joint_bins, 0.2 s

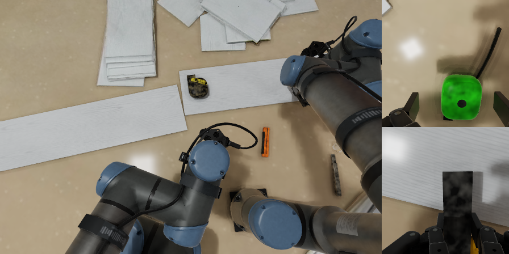R joints -104 -99 -120 -51 90 -33, 420 -447 74, -1 0 -100, 30 -95 -1, 33. L joints -115 -63 -145 -62 90 2, 168 -28 99, 0 0 -100, -48 -88 0, 87. Camera 146 8 761, 24 -2 -97, -10 -100 0

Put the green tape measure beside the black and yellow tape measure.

128 130 130 124 128 128 0 121 140 123 121 128 128 255
